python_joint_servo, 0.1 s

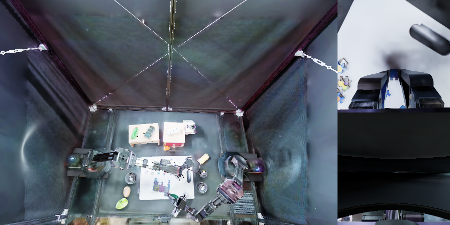R joints 47 40 16 -85 69 143, -189 -24 20, 53 78 -35, -83 56 -1, 0. L joints -6 43 -23 6 63 -43, -49 -79 20, 7 -12 -99, -84 -55 0, 10. Camera -205 19 1252, 44 -2 -90, 2 -100 4
right.servo_j([0.824, 0.694, 0.275, -1.490, 1.207, 2.495])
right.gripper.move(0.000)
left.servo_j([-0.109, 0.747, -0.400, 0.097, 1.108, -0.750])
left.gripper.move(0.010)

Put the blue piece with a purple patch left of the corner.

right.servo_j([0.825, 0.699, 0.276, -1.482, 1.202, 2.495])
left.servo_j([-0.114, 0.722, -0.393, 0.092, 1.099, -0.749])
left.gripper.move(0.004)
